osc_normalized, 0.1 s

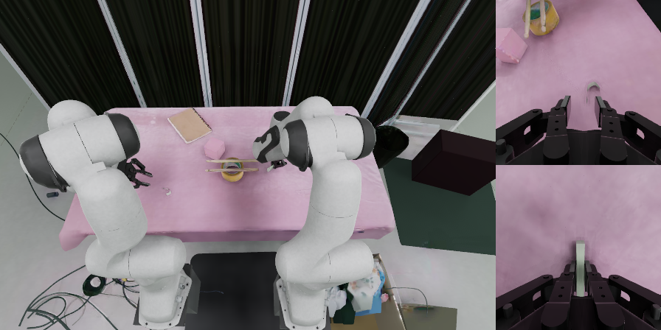R 527 -168 23, 0 0 -100, -79 -61 0, 9. L 381 381 106, 11 -67 -74, -95 16 -28, 30. Camera -199 -41 1104, 55 0 -83, 2 -100 1

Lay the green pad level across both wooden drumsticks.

[0.000, 0.001, 0.056, 0.003, 0.001, 0.025, 1.00, 0.000, 0.000, 0.000, 0.000, 0.000, 0.000, 0.28]
